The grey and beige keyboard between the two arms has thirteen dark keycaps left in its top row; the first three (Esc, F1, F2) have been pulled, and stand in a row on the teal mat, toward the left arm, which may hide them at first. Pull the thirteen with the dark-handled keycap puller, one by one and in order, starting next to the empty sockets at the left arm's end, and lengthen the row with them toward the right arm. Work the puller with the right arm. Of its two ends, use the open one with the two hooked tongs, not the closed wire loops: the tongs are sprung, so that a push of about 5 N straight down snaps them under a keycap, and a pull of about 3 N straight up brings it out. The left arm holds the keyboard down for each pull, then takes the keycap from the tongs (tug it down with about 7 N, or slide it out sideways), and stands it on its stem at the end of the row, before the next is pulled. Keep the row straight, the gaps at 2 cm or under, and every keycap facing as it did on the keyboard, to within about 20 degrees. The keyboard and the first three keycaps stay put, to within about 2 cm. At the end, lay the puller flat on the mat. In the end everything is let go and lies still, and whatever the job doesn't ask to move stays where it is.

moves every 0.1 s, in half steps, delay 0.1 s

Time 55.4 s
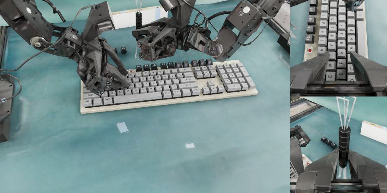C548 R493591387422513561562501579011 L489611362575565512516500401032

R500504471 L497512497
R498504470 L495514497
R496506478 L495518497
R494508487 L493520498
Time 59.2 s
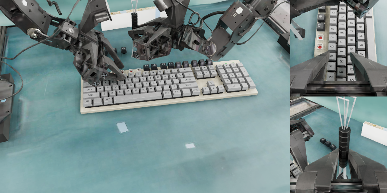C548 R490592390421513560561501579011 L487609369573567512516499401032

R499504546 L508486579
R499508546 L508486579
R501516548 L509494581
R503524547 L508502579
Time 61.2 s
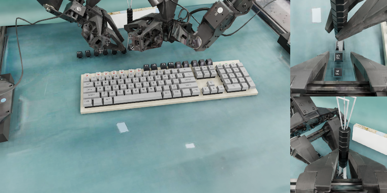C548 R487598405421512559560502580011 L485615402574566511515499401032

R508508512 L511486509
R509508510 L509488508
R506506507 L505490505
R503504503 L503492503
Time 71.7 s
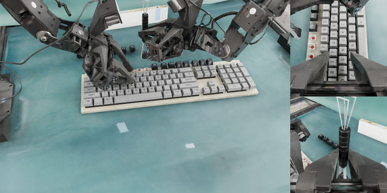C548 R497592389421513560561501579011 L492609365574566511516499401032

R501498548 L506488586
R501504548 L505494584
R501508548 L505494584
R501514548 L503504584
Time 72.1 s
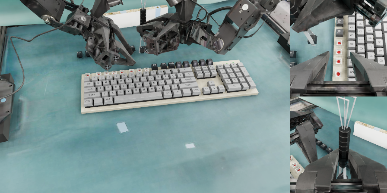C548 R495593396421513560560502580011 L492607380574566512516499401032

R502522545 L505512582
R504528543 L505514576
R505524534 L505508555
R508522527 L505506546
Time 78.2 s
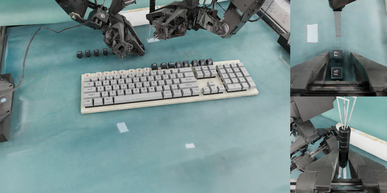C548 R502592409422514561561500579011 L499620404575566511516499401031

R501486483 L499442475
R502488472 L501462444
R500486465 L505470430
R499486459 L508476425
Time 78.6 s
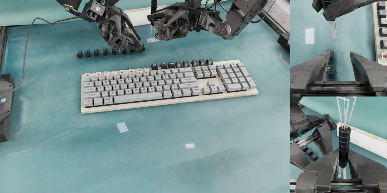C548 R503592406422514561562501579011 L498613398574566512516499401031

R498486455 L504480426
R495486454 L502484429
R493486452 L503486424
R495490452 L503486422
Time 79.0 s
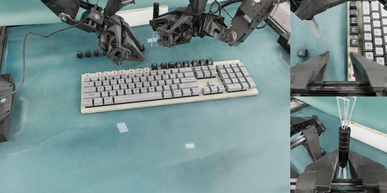C548 R504592400422514561561501579011 L498611385575566512515500401031

R493492454 L503486424499500498500
R495496454 L502494429
R494498458 L502500435
R495498462 L501502444
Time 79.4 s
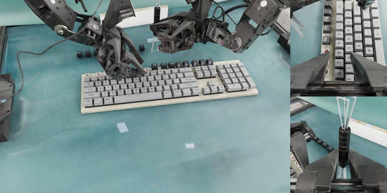C548 R504591393422513561562502579011 L499611371575566511515500401031

R493498469 L501500452
R493498477 L502496472
R493502477 L504498491
R494502473 L502502501
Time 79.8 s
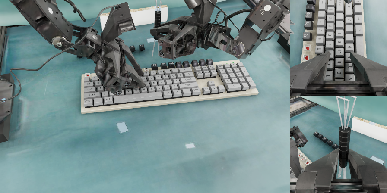C548 R504591388422513561562502579011 L499612363574566511515500401031

R493502469 L501506504
R494502471 L499510504
R493506481 L497516503
R493506490 L495518505
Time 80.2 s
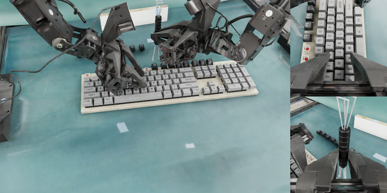C548 R504592385422513561562502579011 L499612363575565512515500401031

R493508491 L496520507
R493506491 L496518507
R493502491 L496512507
R493500491 L496508507
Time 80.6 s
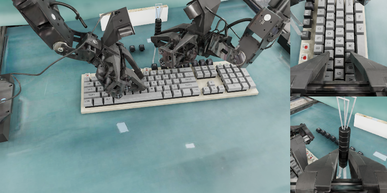C548 R504593385422513561562500579011 L499614363576564511515500401031

R493498491 L495508505
R493498491 L493508506
R493498491 L493508506
R494498493 L495506505
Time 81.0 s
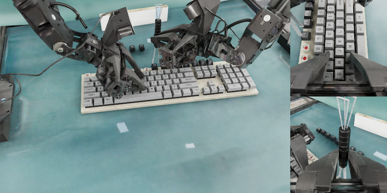C548 R504593384422513561562501579011 L499614363576564511515500401031

R495500495 L495508505
R497500497 L495508505
L495506505
L495506504
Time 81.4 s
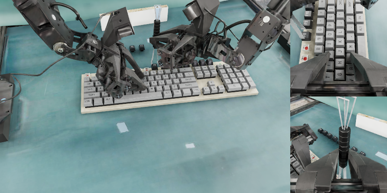C548 R503593384422513561561501579011 L500614363576564511515500401031

L495506504
R500502500 L493508504
R500506500 L495508504
R500510500 L495508504
R500516500 L495506504
R500522500 L495508504
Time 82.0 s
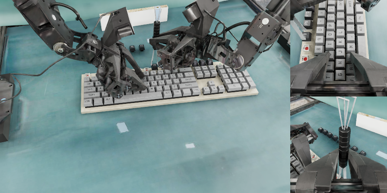C548 R503594383422513561561502579011 L500614363576563511515500401031

R500524500 L495508504
R502530501 L495508504
R502534501 L495506504
R502522501 L495506504
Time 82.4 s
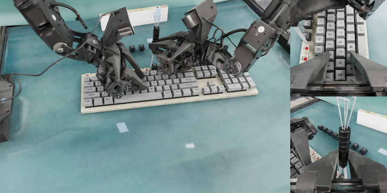C548 R503598383421512561561502579011 L500614363576563511515500401031

R502512499 L495506504
R502492501 L495506504
R502478501 L495506504
R503460503 L495506504
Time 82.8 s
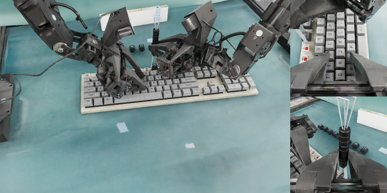C548 R503599383421512561561501579011 L500614363576563511515500401031

R503442503 L495506504
R503442510 L495496504
R504450515 L495484504
R507474538 L496464507
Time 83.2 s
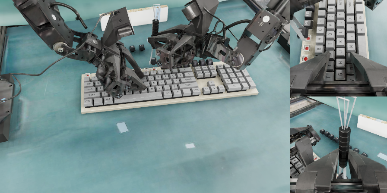C548 R503592383421512560561502579011 L499614363576564511514500401031

R506488557 L500446508
R503498568 L506448536
R502500564 L514460563503502495500
R505500553 L516470577505500495500
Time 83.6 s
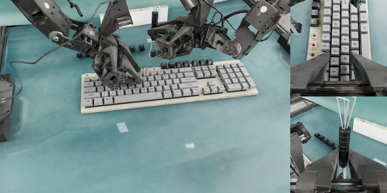C548 R502591390421513560561501579011 L497610367573567511516499401031

R505504546 L515474581505502495500
R503506547 L516482579505504495500
R503510547 L516484579505504495500
R504518549 L517492580503502495500
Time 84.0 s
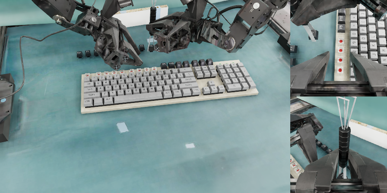C548 R501592397421512560561502580011 L497609381573567512517499401031

R504524545 L518498576
R506532542 L518502570
R507528533502500493490 L517496551503502495500
R508524529502500493490 L516494541503502495500
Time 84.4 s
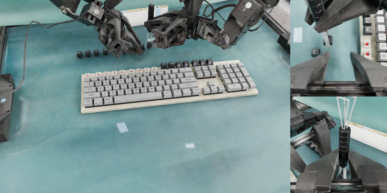C548 R500594403421511560560503580011 L497611394573567512517499401031

R509522524 L517494537
R509522523 L516494535
R509520523 L516490533503500495500
R510520522 L516490527
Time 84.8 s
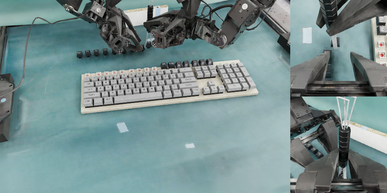C548 R500596405420512559560502580011 L497614400573567512516500401031

R510518520 L517488522
R511518518 L516488520
R511516518 L517486522502500493500
R511516518 L517488522
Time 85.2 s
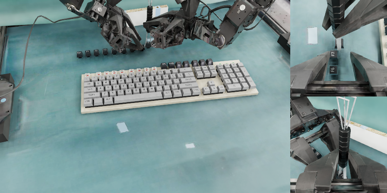C548 R500597407420512559560502580011 L498615403573567512516500401031

R511516518 L514486519
R511514516 L514482513
R510512514 L515482508
R512510511 L516480506
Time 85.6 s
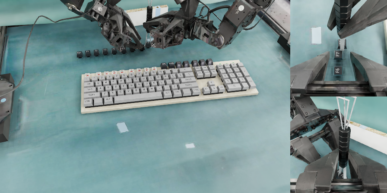C548 R500598407420512559560502580011 L498616405574567512517499401031

R512512511 L516480506
R511510509 L516482504
R509508510 L511484503
R506506507 L509488502
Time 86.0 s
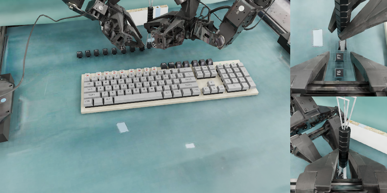C548 R501599408420512559560501580011 L499615406574566512516500401031

R504504505 L506490500
L504490501
L504494499
L504492501
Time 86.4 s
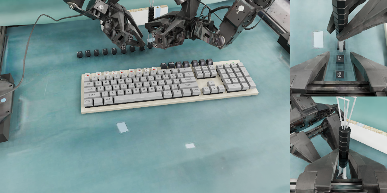C548 R501599409421513560560501580011 L499614406575565512517500401031

L502494499
L500494500
hold
hold
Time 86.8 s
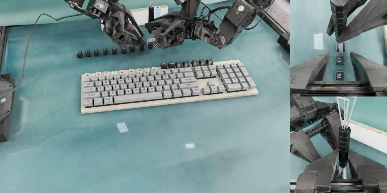C548 R501599409421513560560501580011 L500613406575565513516500401031

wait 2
L513514502
L528526502
L534536501
L531542499
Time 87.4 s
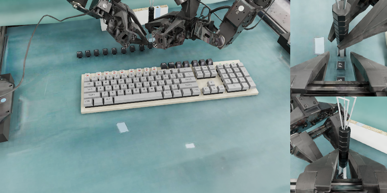C548 R501599409421513560560501580011 L503614407576564513517500401031

L519534501
L509528502
L502522499499500504495
L499518498499502504495
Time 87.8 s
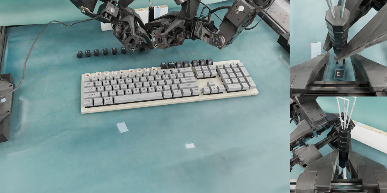C548 R501599409421513560560501580011 L506617407576564513517500401031

L499516498
L498518499
L498518499
L498514499
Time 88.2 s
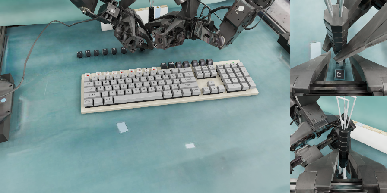C548 R501599409421513560560501580011 L506618407575564513516501401027

L500506500498500501481
L500502500500500500481
L500500500500500500491
L501500498500500500494
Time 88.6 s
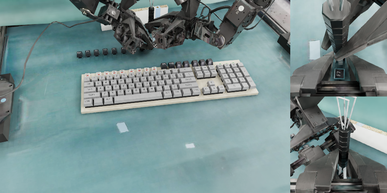C548 R501599409421513560560501580011 L506619407575565512516500401016

L500500500500500500494
L500500500500500500493
R500486500 L500502500
R500474500
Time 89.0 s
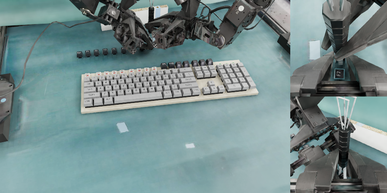C548 R501599409421513560560501580011 L506619407575565512516500401016

R500462500 L500504500
R500448500 L499506498
R500446500 L496510501
R502444499500500508490 L492516502
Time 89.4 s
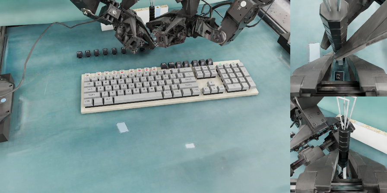C548 R502598409422516560561499580011 L507618407576564512516500401016

R516456504500500508490 L492516502
R531472506 L495512504
R526476503 L495506505
R516480498 L495506505
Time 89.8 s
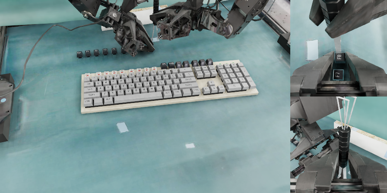C548 R505593410421514560561500579011 L506621406575565512515500401016

R509482493 L495504505500498500518
R509482495 L495504505500498500518
R510482493 L495504505500498500511
R512484490 L495502505
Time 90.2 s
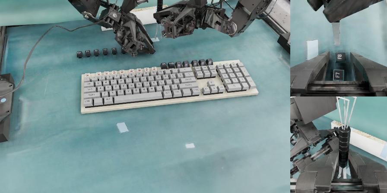C548 R507593411422514561561500579011 L507621406575565512516500401031

R509484489 L494472500
R508484491 L491442496
R504484491 L493428496
R503486482 L493444469
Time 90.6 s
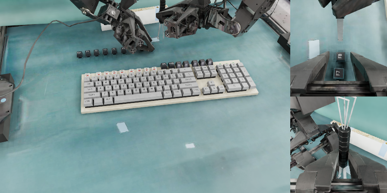C548 R509592410422514561561500579011 L506617406575565512516499401032

R502486470 L493466440
R500486463 L498476421
R500486456 L502480412
R498486455 L499486411500502500500
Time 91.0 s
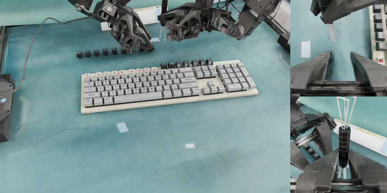C548 R510592406422514561561501579011 L505612398575565513516500401032

R495484452 L497488416
R494486450 L496490414
R494488450501500502490 L496492414
R495492452 L497492416
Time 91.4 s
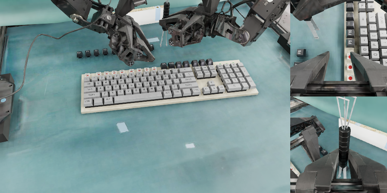C548 R510591399422513561561501579011 L505610383575565512515501401032

R495494452 L495498416
R494496456 L493504423
R495494460 L493506433
R495496466 L494504443
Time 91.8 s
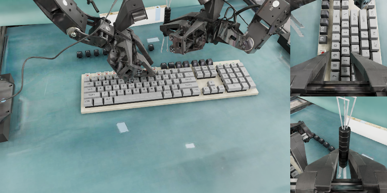C548 R510591392422514561562501579011 L505611370575565513515502401032

R495494474 L496500464
R495498474 L495504483
R494500471 L495506495
R495502468 L495510495
